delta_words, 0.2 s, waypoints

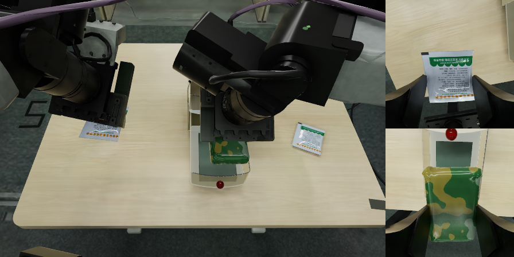R 65 389 271, -7 85 52, 100 6 4, 58. L -155 378 300, 9 85 52, 97 3 -22, 65. Camera 567, 1 81 59, 100 -1 0

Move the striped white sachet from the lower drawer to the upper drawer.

R left 2 down 12 near 1 tipnear 1 cw 2 tipright 4 close 7 L right 4 up 16 near 1 tipaway 3 cw 2 tipright 2 close 6
